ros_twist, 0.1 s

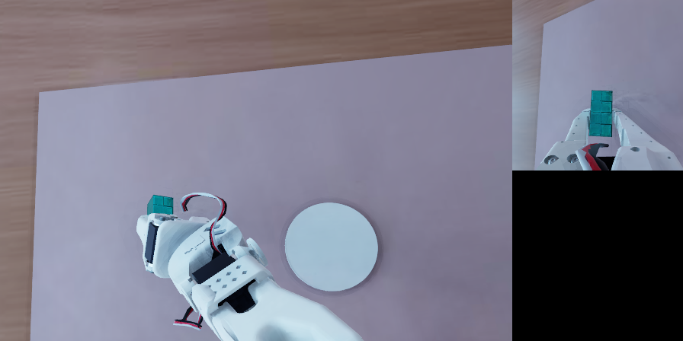R 238 159 40, 56 37 -74, 1 -90 -44, 18. Camera 11 76 647, 41 -2 -91, -4 -100 0

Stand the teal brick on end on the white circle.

twist: {linear: {x: -0.031, y: -0.088, z: 0.033}, angular: {x: 0.98, y: 0.59, z: -1.52}}
gripper: {position: 0.000}
